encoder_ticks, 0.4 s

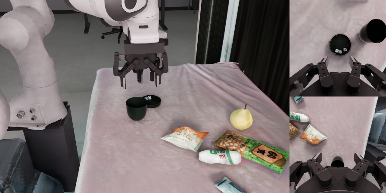R joints 76 -13 -35 -144 -5 137 87, 338 64 208, 0 9 -100, -100 -6 0, 85. L joints -7 0 26 -153 -26 145 49, 378 354 87, 1 -26 -97, -79 -60 15, 55. Camera 302 -596 538, 6 87 -49, 100 -7 0
2916,1903,1644,409,1996,3605,3036,85,1974,2046,2344,308,1757,3703,2605,55

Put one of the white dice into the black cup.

2871,1766,1601,330,2005,3636,2955,85,1942,2031,2296,254,1871,3807,2326,55
